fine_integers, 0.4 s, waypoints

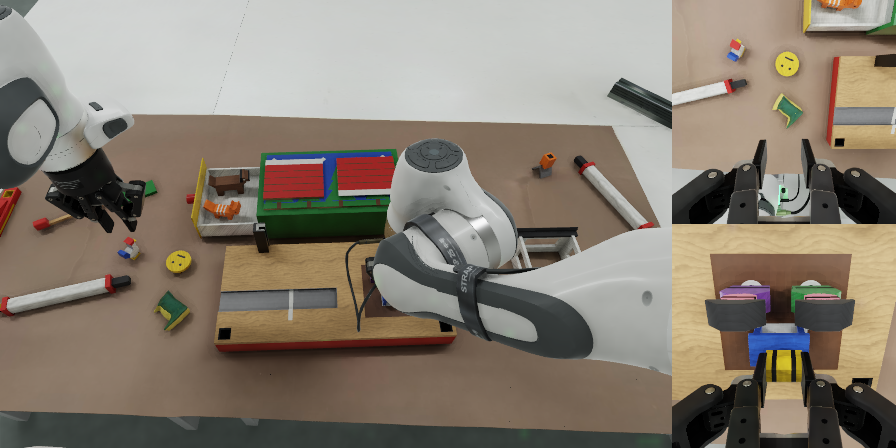R 365 -115 109, 1 -1 -100, 8 -100 1, 28. L 379 349 264, 0 0 -100, 7 -100 0, 34. Camera -2 -10 827, 57 2 -82, 4 -100 0
36546,-11505,10944,31314,1186,92,2794,37883,34870,26385,31371,1130,49,3409

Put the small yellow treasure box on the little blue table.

36751,-10983,11120,31359,1222,14,39,37881,34865,26390,31375,1172,-43,3378
